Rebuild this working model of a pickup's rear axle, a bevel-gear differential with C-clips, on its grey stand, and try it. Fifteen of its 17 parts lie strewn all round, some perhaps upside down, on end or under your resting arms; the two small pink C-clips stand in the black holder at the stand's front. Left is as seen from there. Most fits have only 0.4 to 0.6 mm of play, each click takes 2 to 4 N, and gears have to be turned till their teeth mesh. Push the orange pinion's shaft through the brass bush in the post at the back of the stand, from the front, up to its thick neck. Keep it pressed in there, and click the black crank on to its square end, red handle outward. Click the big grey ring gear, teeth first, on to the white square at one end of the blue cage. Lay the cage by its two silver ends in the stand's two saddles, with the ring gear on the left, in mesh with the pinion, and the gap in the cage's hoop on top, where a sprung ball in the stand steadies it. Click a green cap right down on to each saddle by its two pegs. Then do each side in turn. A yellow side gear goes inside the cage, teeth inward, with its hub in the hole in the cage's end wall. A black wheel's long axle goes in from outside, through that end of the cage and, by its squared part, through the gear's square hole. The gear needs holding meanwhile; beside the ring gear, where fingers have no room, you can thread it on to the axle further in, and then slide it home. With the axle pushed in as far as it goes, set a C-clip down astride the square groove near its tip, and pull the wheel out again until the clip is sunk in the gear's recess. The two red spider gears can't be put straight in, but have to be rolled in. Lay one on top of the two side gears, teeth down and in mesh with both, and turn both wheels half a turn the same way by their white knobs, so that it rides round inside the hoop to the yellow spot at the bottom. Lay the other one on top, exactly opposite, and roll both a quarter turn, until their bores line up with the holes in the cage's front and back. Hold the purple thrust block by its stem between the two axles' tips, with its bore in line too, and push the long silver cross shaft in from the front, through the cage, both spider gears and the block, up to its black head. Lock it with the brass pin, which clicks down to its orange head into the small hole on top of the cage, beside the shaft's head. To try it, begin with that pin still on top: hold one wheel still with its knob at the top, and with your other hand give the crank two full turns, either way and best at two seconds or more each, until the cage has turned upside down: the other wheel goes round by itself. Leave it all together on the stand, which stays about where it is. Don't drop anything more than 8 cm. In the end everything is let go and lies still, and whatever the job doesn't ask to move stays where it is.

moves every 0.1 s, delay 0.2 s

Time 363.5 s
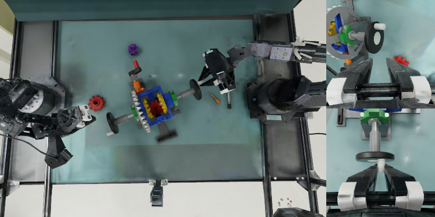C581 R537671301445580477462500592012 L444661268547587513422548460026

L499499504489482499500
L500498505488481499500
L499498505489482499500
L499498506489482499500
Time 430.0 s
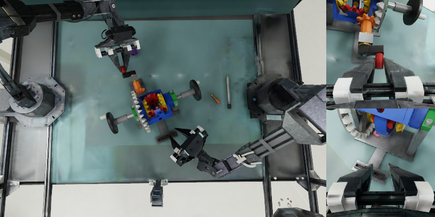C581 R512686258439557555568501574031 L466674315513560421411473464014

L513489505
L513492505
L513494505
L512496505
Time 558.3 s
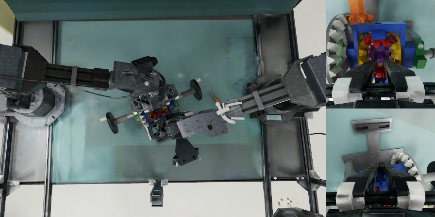C581 R503677265475596510409480465022 L496671280500600495593502536015

hold
R499498501
R499498500
R499498500
R499498500
R499498500
R499498500
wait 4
R499499499 L500492500
R499498498 L500484500
R499498496 L501476500
R500499495 L502472500
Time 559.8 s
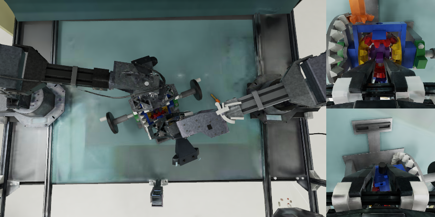C581 R503677265475596510408480465022 L495670280499600495593503536015

R503490493 L502472500
R505480491 L502473499
R506476490 L502481499
R506476488 L501489499
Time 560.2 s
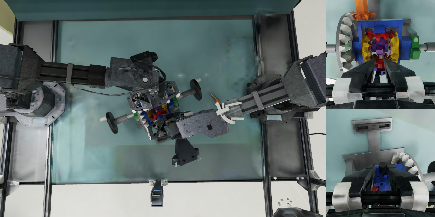C581 R504675266477596512408482466022 L495661280499600495593503536015

R505481487 L501495500
R505484486 L502496500
R505485484498498502500 L502496500
R505485483498498502500 L501496499
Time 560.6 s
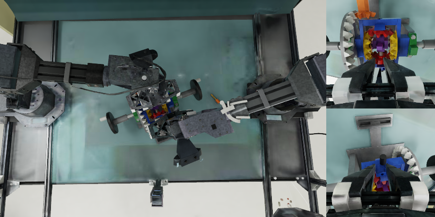C581 R504670266476596513408482466022 L495660280499600495593503535015

R506486483498498502500 L501497500
R506488481498497501500 L501498500
R505490482498497501500
R505493481498497501500
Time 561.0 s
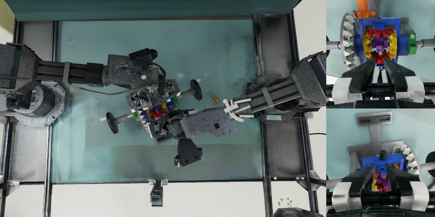C581 R505668267476596514407482467022 L495659280500600495593502536015

R504494482498497502500
R504494481497497502500
R504494482497497501500
R504497485498498500500
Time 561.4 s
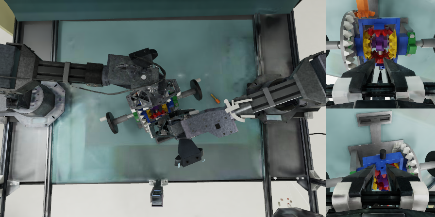C581 R505667265475596513408481466022 L496659280500600495593502536015

R502498492
R501499497
hold
hold
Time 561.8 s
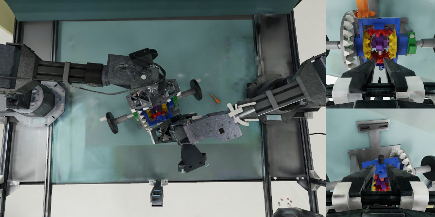C581 R506666262475596511408480465022 L496659280500600495593502536015

hold
R513499506502498500500 L495495511497499498500
R527499512504496500500 L489490522495499497500
R538502516506494499500 L484489531493499497500
R528505512505495498500 L487496524495499499500
R529509513505495497500 L486500522495500500500
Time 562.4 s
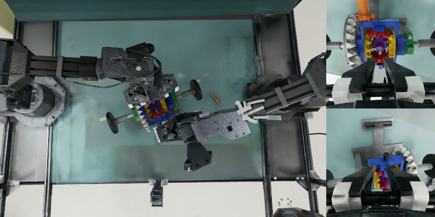C581 R512664265474596513410480462022 L493655286504599490593500536015

R534512515506495497500 L483501522493501499500
R540512519507494497500 L480500529492500499500
R528510513505495497500 L486501524494499499500
R528514513506495497500 L486505522494499499513
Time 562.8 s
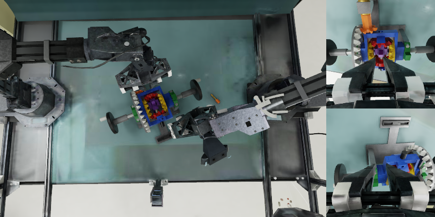C581 R524665270474595517412483456022 L488652296507598482593500537015

R533518516507495496500 L484509522493500499513
R539520518507493496500 L482510529492500499508
R528516513505495497500 L486509523494499500500
R527519513505496497500 L486513521494499500500
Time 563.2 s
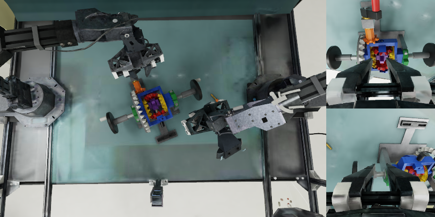C581 R533667274474594520414486451022 L484652304510596476593499536027

R531524516507495496500 L485517519492501499500
R537527519507494496500 L483519526491500498500
R527522513505496496500 L487515521494499500500
R526523513505496496500 L487518520494499500500
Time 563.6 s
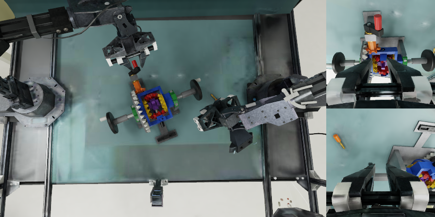C581 R542672278473594523417489446022 L480655312513594469593499536028

R531527515506496496500 L487522518493501500500
R534529516507495496500 L485525522492500500500
R526524513506496496500 L487523519493499501500
R523523512506496495500 L492518508495499502500
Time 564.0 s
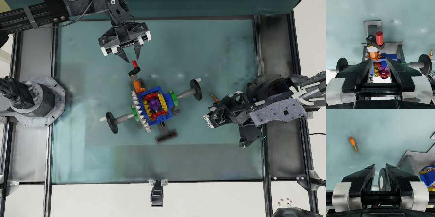C581 R551677282473593526419492442022 L476658320517592464593498536028

R521522512505497495500 L496515499496500503500
R521521511505497496500 L498513496497501502500
R519519510505497496500 L498513496497501503500
R517517509504497496500 L498512496497501503500
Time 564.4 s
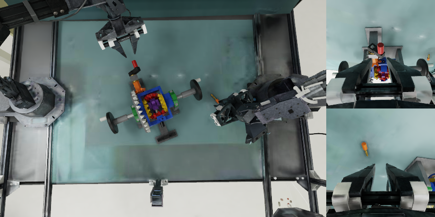C581 R556682285473592528420494440022 L474659323518591462593498538028

R515516509504498496500 L499512496498501503500
R513515508504498496500 L499509497
R513514508504498495500 L499506498
R514514508504498495500 L499503498
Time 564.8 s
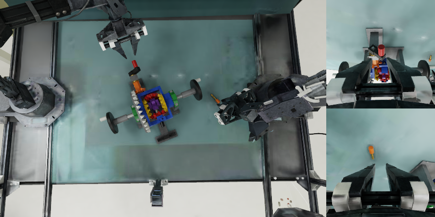C581 R559684286472592529422495438022 L474662323516590460593500538028

R514514508504498496500 L500501498
R512513507504499496500
R510511506504499496500
R508509506503499496500
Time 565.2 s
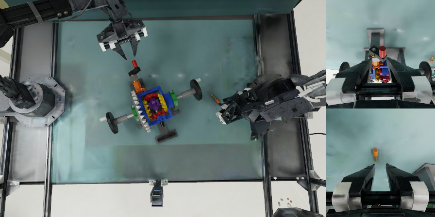C581 R561686287472591529422496438022 L474662322515590460593501537028

R508510506503499495500
R508509506503499495500
R508509506503499495500
R506508505503500496500
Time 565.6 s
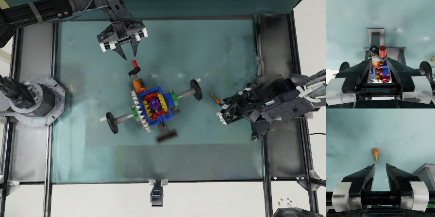C581 R562686287473591530422497437022 L474662322515590460593501537028

R504505504
R502503502
R501501502
hold
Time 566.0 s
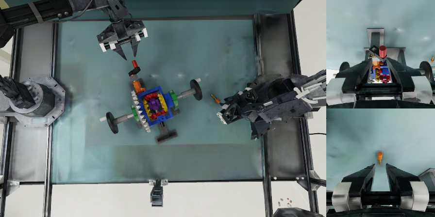C581 R563688288475592531423501437022 L474662322515590460593501537028

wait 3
R500502500 L501503500
R499504501 L502506499
R499505502 L503507498
R498504501 L502508498
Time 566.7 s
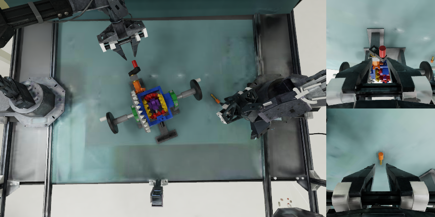C581 R563689288476592532423502437022 L474663322515590460593501537028

R498504501 L502508498
R498504501 L502508498
R499505502 L503509497
R499505501 L503508497
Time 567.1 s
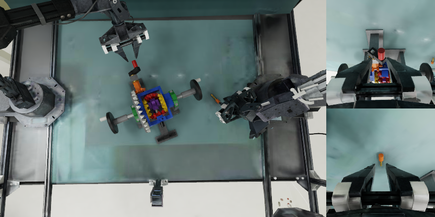C581 R563690289476592532423502437022 L475666322515590460593501537028

R499505501 L502508497
R498505501 L502508497
R499506502 L502509497
R498504501 L502508498
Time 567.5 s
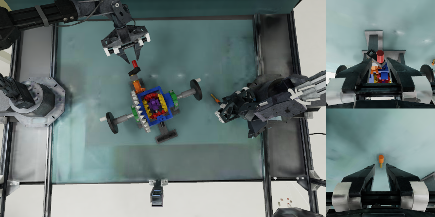C581 R562692289476592532423502437022 L476668321515590460593501537028

R499505501 L502507497
R499506502 L502507497
R499506502 L502507497
R498507502499499500500 L501508497
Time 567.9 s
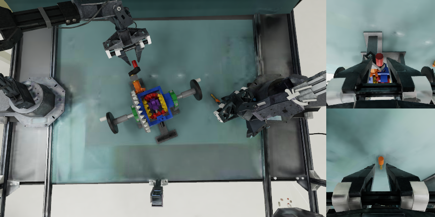C581 R562694290476592532423502437022 L477670320515590460593501537028

R498507502 L501508497
R498506502 L501507497
R499506502 L500504498
R499507502 L500502499
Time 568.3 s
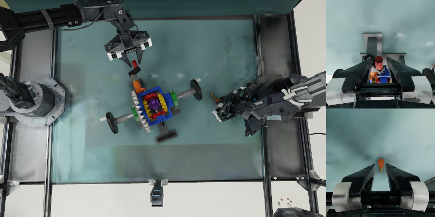C581 R561696291476592531423501436022 L477673319515590460593501537028

R499506502
R499504501
hold
hold
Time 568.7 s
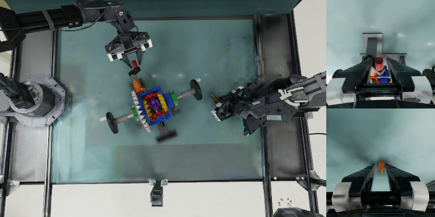C581 R561698291476592531423501436022 L477673319515590460593501537028

hold
hold
hold
R500500500500500500478 L500500500500500499481
R500500500500500500478 L500500500500500499481
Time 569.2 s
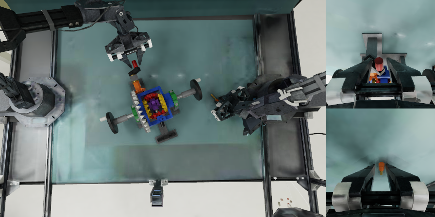C581 R561698291476592531423501436022 L477673319515590460593501537028

R500500499500500500491 L500500501500500500490
R500500500500500500491
R500500500500500500491
R500500500
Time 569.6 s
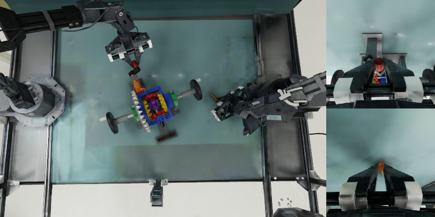C581 R561698291476592531423501436010 L477673319515590460593501537013

L500500501500500500506
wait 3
R500481499
R500462499499501501491
R498447498497503503491
R495443497496505503491
R493442496494508504491
R490442495492510506491
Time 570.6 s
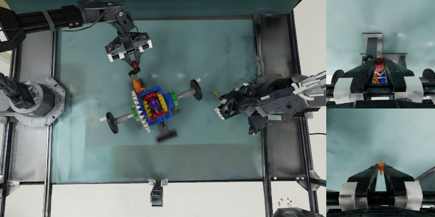C581 R561681292475592530421499438010 L477673319515590460593501537013

R487451494491511507491
R487459494491512507491
R484465494490513507491
R483466494489515508491
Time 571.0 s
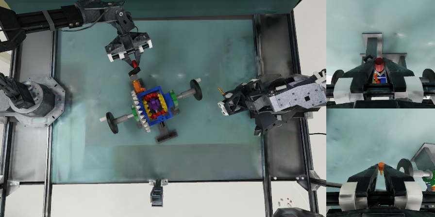C581 R559668290474593526415491448010 L477673319515590460593501537013

R482470493489516509491
R481471492488516509491
R480476492488516509491
R480479494488517509491
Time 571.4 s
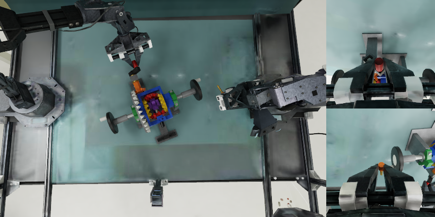C581 R554659288471594520408478466010 L477673319515590460593501537013

R480484493488516509491
R480487493488516510491
R480490492488516510491
R479492492488516509491
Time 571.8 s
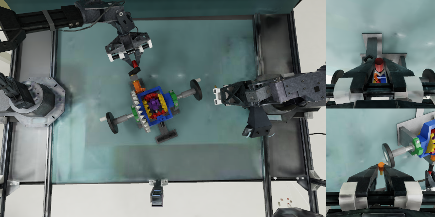C581 R548655286466593514406467489010 L477673319515590460593501537013

R479492493488516509491
R479492493488516510491
R480492493489515510491
R482492494491512509491
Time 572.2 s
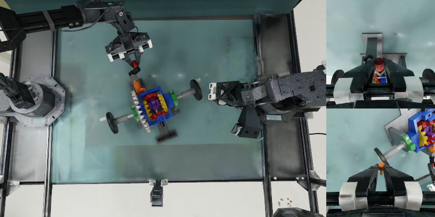C581 R543655284460591509410459513010 L477673319515590460593501537013

R484493494492510507491
R488493496495506505491
R488492496495506505491
R487491496494507507491
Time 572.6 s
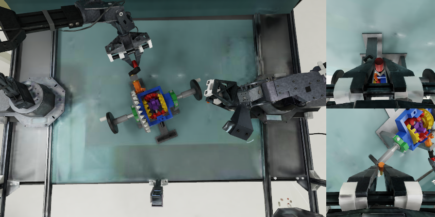C581 R539655282456589507415456527010 L477673319515590460593501537013

R486491496493509507491
R487491497494508507491
R490492497496505505491
R492492498498502504491
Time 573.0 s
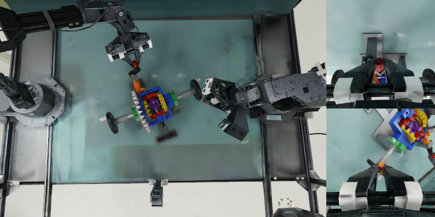C581 R537655282452588506420454539010 L477673319515590460593501537013

R494493498499501503491
R494493498498501503491
R495493497
R495492498
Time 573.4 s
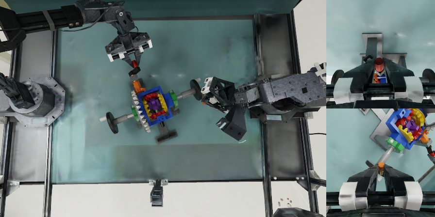C581 R536655282451587506421453540010 L477673319515590460593501537013

R496494498
R497495499
R498497499
R499498499
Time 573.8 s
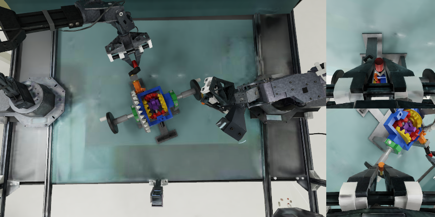C581 R535653281450586505422452541010 L477673319515590460593501537013

hold
hold
hold
hold
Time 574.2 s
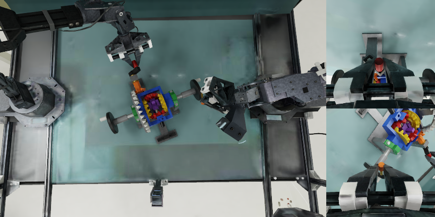C581 R535653281449586505423452542010 L477673319515590460593501537013

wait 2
R495500499497505502491
R489500497493511505491
R485500495491514507491
R484500494490514507491
R484501493490513507491
R484501493490513507491
